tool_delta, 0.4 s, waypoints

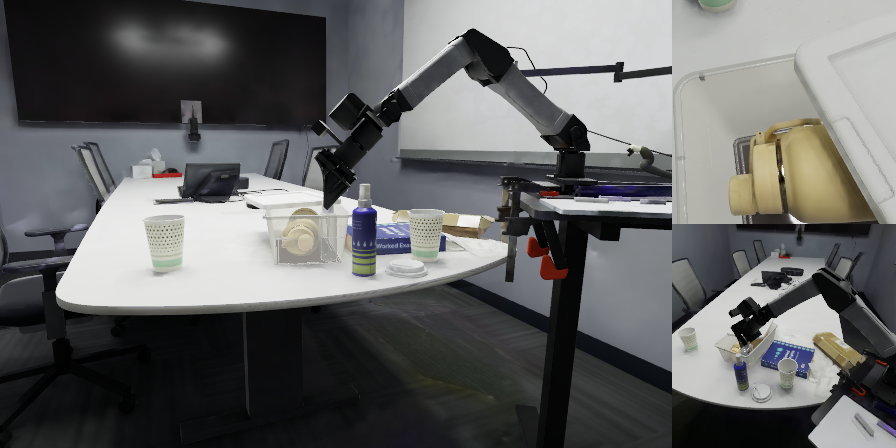R -14 129 988, -68 73 5, 7 0 100, 56. Camera 265, 0 18 98, 100 0 0

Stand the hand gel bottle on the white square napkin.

R500500500500500500459
